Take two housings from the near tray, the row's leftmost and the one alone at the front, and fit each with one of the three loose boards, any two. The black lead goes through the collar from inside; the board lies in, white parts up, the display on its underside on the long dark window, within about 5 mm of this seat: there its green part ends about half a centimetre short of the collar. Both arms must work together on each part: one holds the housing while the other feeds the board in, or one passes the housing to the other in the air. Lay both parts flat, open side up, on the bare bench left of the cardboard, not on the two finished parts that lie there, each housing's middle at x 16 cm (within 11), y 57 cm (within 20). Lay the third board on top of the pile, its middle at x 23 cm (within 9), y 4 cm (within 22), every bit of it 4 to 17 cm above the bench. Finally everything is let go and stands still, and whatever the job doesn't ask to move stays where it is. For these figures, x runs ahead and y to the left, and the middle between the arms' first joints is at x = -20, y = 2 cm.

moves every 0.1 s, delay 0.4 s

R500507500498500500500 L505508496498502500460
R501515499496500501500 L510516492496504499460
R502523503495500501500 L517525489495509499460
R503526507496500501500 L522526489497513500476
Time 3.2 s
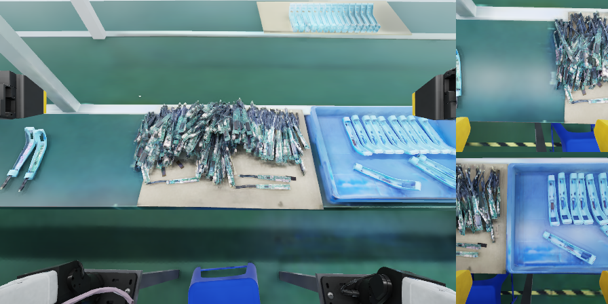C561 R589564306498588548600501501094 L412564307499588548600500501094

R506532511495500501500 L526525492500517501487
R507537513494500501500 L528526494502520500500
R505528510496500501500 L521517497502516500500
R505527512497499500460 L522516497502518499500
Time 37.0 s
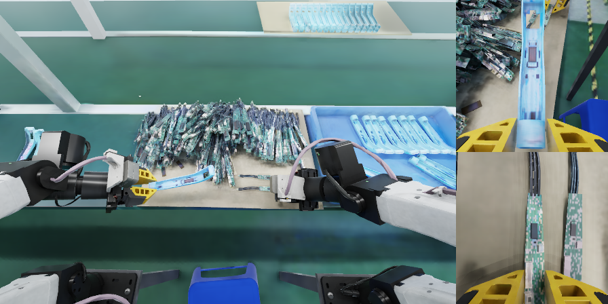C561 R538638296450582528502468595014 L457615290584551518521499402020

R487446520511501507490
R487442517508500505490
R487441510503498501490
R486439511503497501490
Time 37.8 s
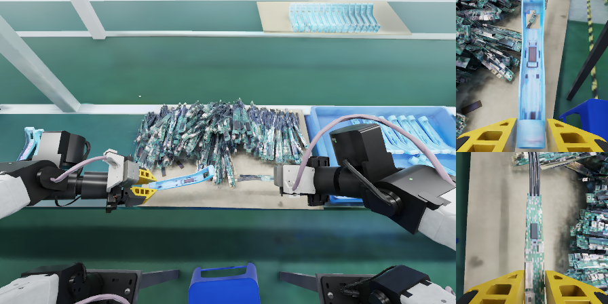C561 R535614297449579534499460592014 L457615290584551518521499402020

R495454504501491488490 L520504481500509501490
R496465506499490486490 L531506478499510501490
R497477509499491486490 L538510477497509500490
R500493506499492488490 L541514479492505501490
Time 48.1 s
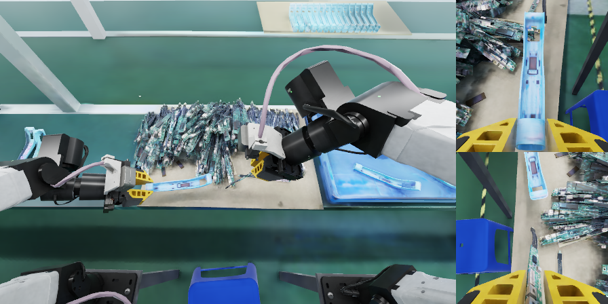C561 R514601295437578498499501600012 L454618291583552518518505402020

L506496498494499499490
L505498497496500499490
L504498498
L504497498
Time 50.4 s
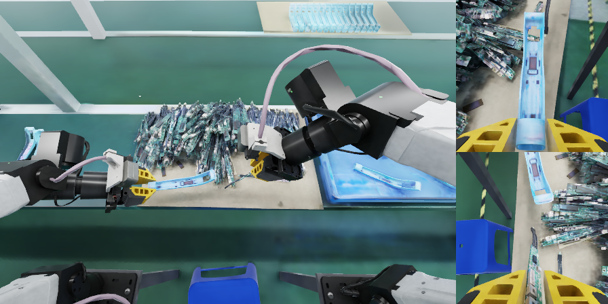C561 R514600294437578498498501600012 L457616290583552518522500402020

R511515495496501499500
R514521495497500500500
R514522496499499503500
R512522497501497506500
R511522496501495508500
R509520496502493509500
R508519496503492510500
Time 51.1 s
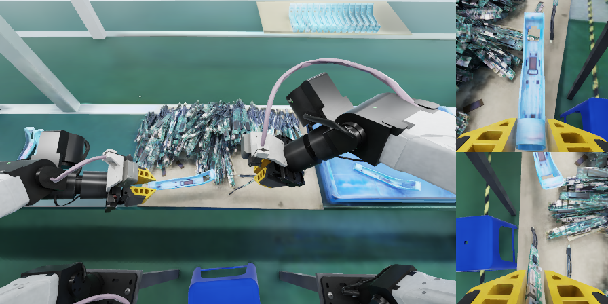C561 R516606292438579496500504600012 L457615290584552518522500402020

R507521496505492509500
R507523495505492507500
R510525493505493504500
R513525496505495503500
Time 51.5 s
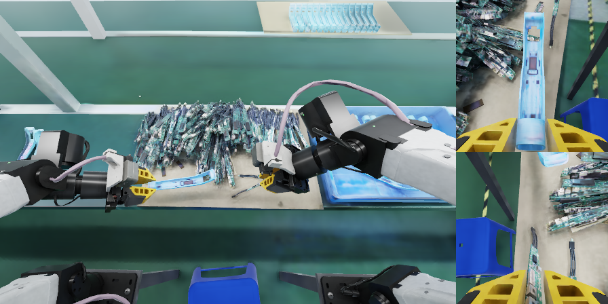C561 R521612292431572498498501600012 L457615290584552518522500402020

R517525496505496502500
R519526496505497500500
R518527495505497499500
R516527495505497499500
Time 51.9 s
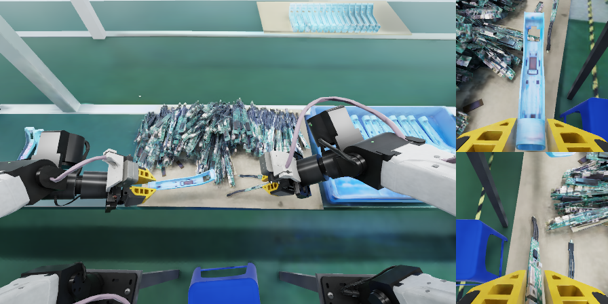C561 R522618292426567499493494600012 L457616290584552518522500402020

R515527496506498499500
R515527497505499498500
R514527497504501498500
R512527498504501498500
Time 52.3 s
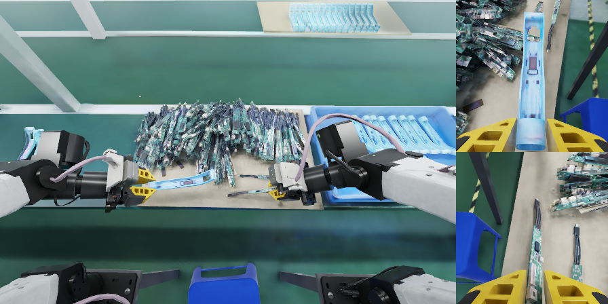C561 R528625290425566503491486599011 L457616290584552518522500402020

R510522497
R509521497500501497500
R508519499502501497500
R507517500501501497500
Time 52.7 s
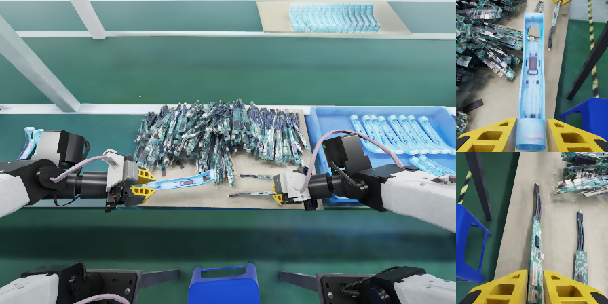C561 R531631291424565509492477597010 L457616290584552518522500402020

R507516500501502497500
R507516502502502497500
R507515504502503497500
R506513506502503497500
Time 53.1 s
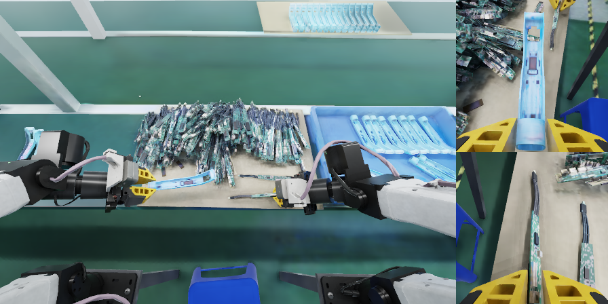C561 R532634290424564512493473596009 L457616290584552518522500402020

R506510506501503498500
R505508505500503498500
R505508503499502498500
R505508502498502498500
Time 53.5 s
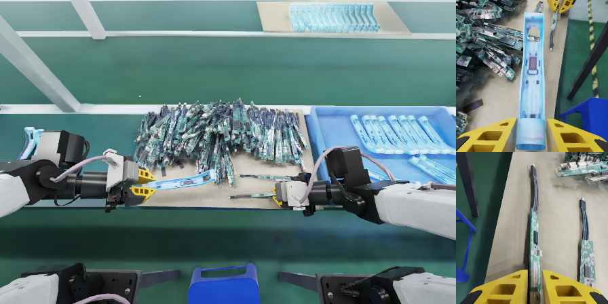C561 R532636292424563517494467594009 L457616290584552518522500402020

R505508501497502498500
R505508501497502498500
R505508501497502498500
R505508501497502498500
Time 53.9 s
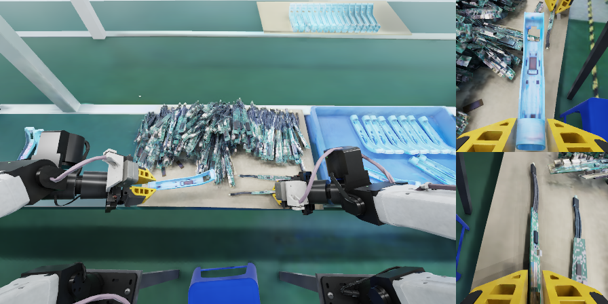C561 R532636293424563519494465593009 L457616290584552518522500402020

R504506501498502499500
R503504501
R502503501
R502503501
R502502501
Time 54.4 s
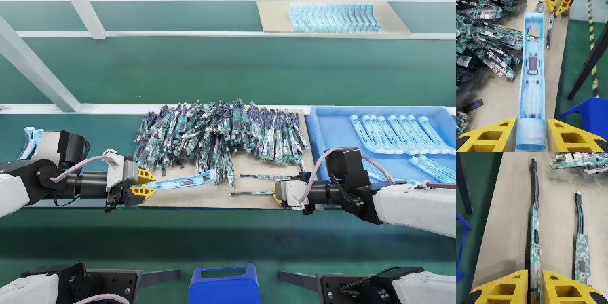C561 R533637293425563519495466594009 L457616290584552518522500402020

R502502501
R502502501
R502502500
R501502500
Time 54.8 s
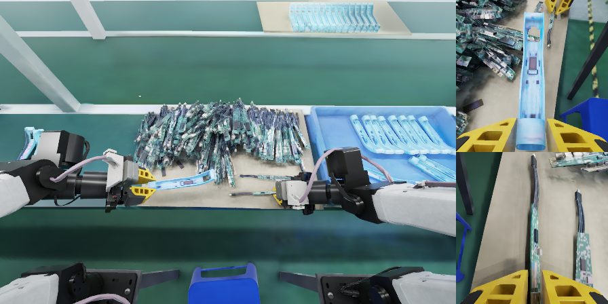C561 R533637293425563518495467594009 L457616290584552518522500402020

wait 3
R501501500500500499518
R501501500500500499518
R500501499499500499510
R500503495
R500503496
R500502496
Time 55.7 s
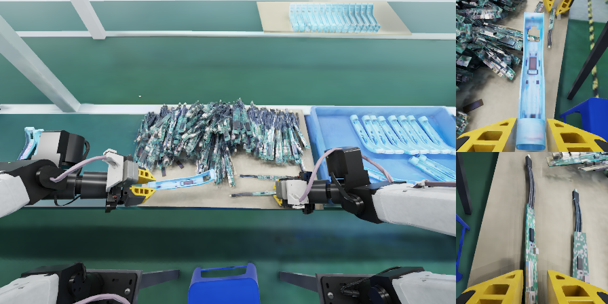C561 R533637294425563520496465594021 L457616290584552518522500402020

R500502496
R501502496
R500495499501500500500
R500487502504500501500
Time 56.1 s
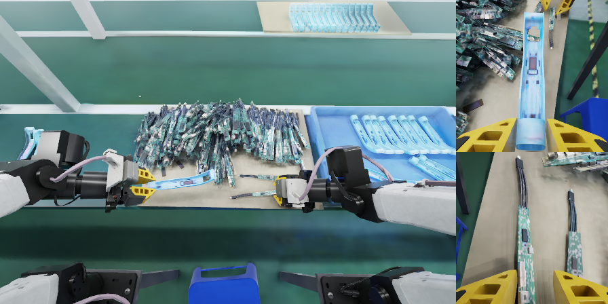C561 R533637295425563521496465594025 L457616290584552518522500402020

R496475506506499501500
R490463512509497502500
R486458517506497499500
R483454522504497498500
R485459522499499495500
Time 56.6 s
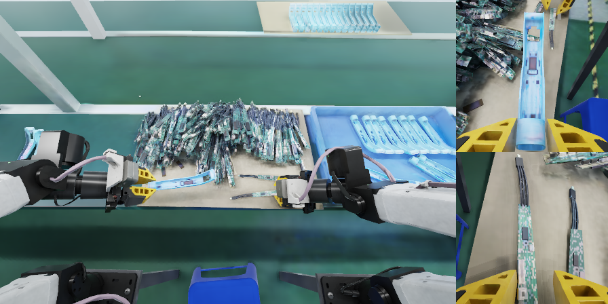C561 R534637294427565520497467594026 L457616290584552518522500402020

R489466520495502493500
R493475516492503492500
R496484512490504491500
R496489508492504494500
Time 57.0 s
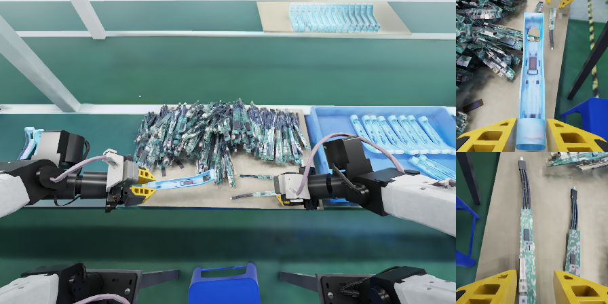C561 R534632294433573515493474596026 L457616290584552518522500402020

R494489507497503498500
R493489507500502501500
R492488506500501503500
R491488506500500503500
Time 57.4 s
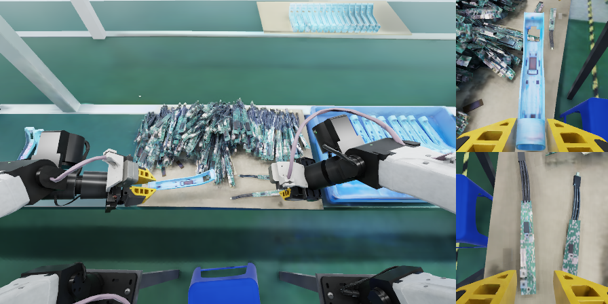C561 R535630294447584504494492600026 L457616290584552518522500402020

R490488506500500504500
R490488507500500504500
R488486508501499505500
R486485510503499506500
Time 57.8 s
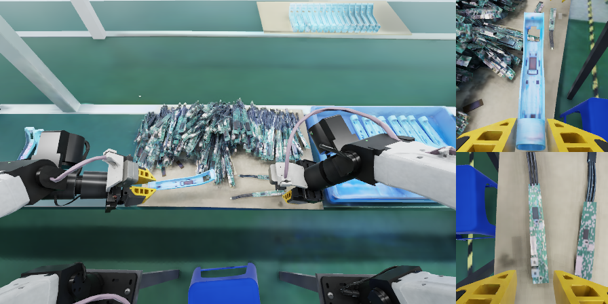C561 R538632292453588499498499600026 L457616290584552518522500402020

R485484512505499507500
R485483512505499507500
R485483511505499508500
R485483512505498508500
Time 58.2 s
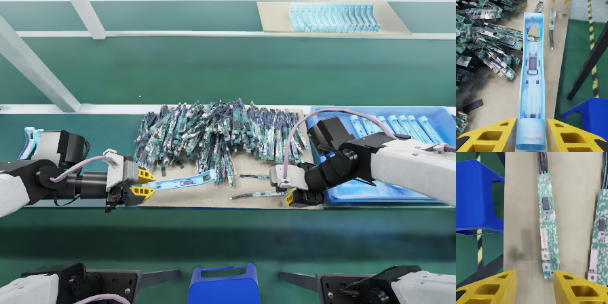C561 R539633290456590495499505600026 L457616290584552518522500402020

R487485508503498507500
R489488506503499506500
R493493502501499505500
R496495501501500503500
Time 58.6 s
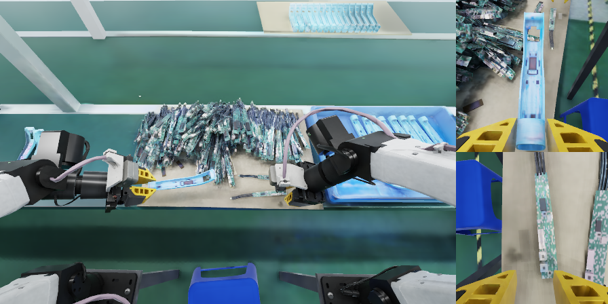C561 R538632291456590497499503600026 L457616290584552518522500402020

R498496502
R499497502
R500498502
hold
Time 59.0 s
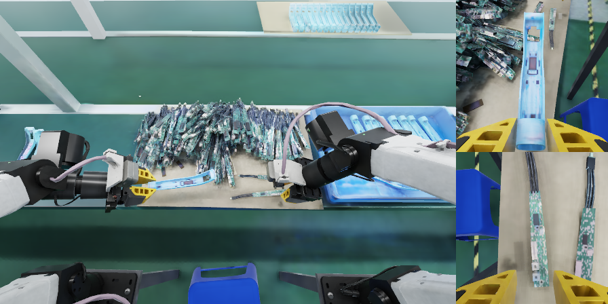C561 R536630292452588497498503600026 L457616290584552518522500402020

hold
hold
R500507499499498499500
R500511498498497499500
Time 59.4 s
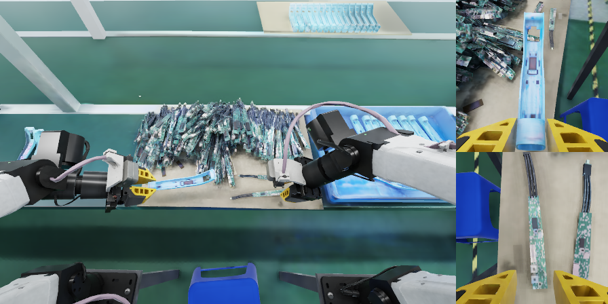C561 R535629293451587498498502600026 L457616290584552518522500402020

R500515497497497498500
R500517495496496498500
R500517496497495498500
R499516497499495499500
R499517497500494500500
R500517496500494500500
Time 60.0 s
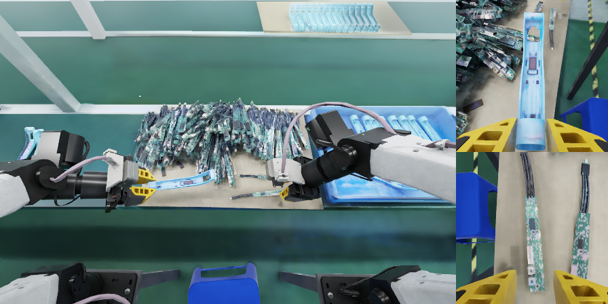C561 R535630293451587497498502600026 L457616290584552518522500402020

R501518493498494499500
R503517490497495498500
R503516489496496498500
R503514489496497498500
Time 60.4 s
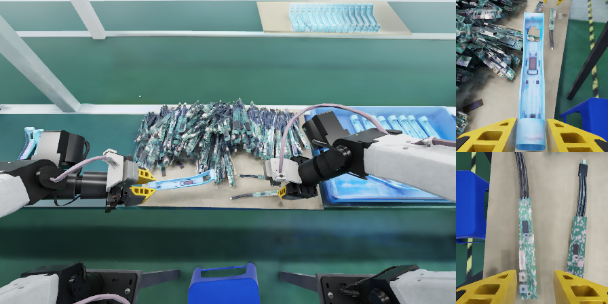C561 R534632296450587499495498600026 L457616290584552518522500402020

R503514488496497498500
R503514488496497498500
R504514488495497498500
R503512489496498498500
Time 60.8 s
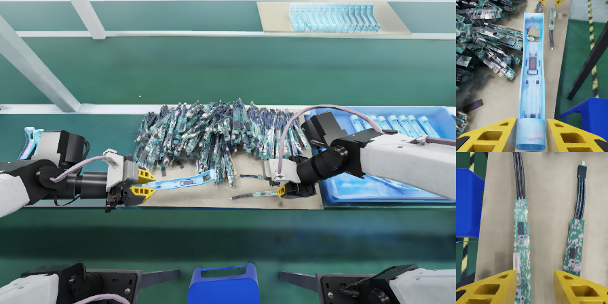C561 R534633296450587499493497600026 L457616290584552518522500402020

R502507493
R501503496
hold
hold
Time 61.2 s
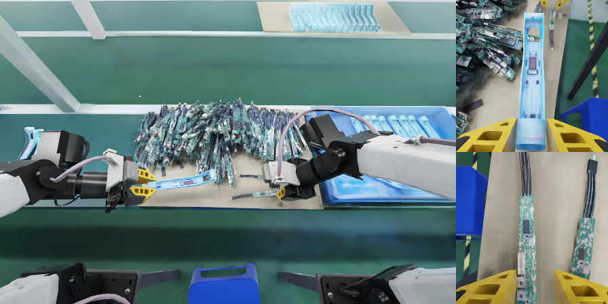C561 R534636294451587496492500600026 L457616290584552518522500402020

R502507495497500499500
R504512492496500499500
R503514494497500499500
R501512499
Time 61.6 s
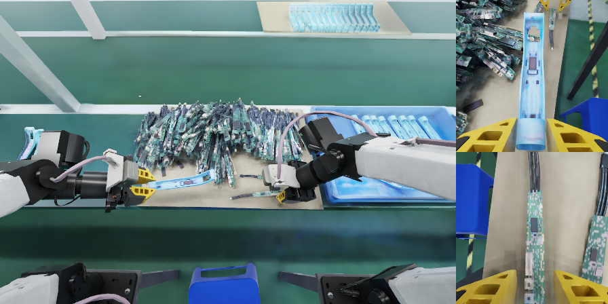C561 R534637293451587495491501600026 L457616290584552518522500402020

R499509503501500501500
R499508505502500501500
R499508505502500500482
R499508505502500499481
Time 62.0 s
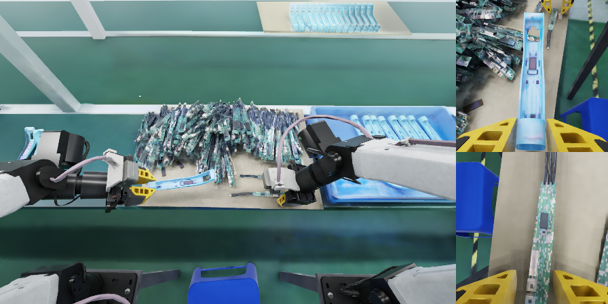C561 R535639291452587492491504599026 L457616290584552518522500402020

R502509503502500497491
R503509502501500496495
R504509502501500496495
R504508502501500496495
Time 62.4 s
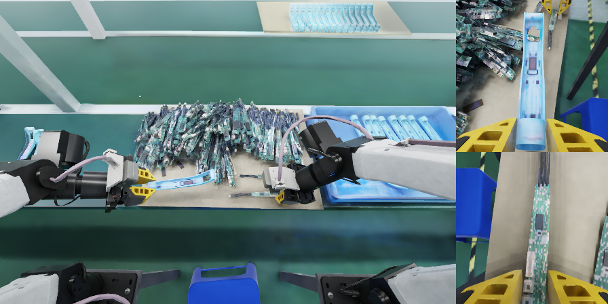C561 R534639292449586493490502600014 L457616290584552518522500402020

R504508502501500496490
R504508502501500496490
R503504501503500497490
R504499501504500498490
R503492500507500499490
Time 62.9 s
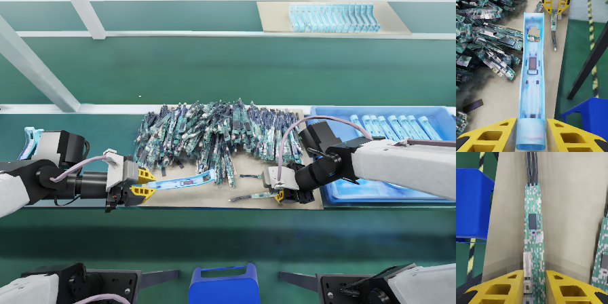C561 R534639292449586493490502600014 L457616290584552518522500402020

R503485500510500500490
R501477503511501500490
R498471511512501501490
R498471509509501501490
